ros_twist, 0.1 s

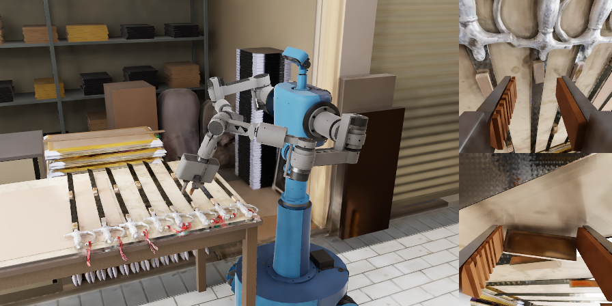R 413 -196 20, 37 -24 -90, 40 91 -8, 48. L 582 223 112, 30 -31 -90, 95 5 30, 26. Camera 950 1673 806, -32 -88 -34, -94 35 0

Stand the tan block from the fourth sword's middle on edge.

right_twist: {linear: {x: 0.000, y: 0.000, z: 0.000}, angular: {x: 0.00, y: 0.00, z: 0.00}}
right_gripper: {position: 0.045}
left_twist: {linear: {x: 0.000, y: 0.000, z: 0.000}, angular: {x: 0.00, y: 0.00, z: 0.00}}
left_gripper: {position: 0.026}
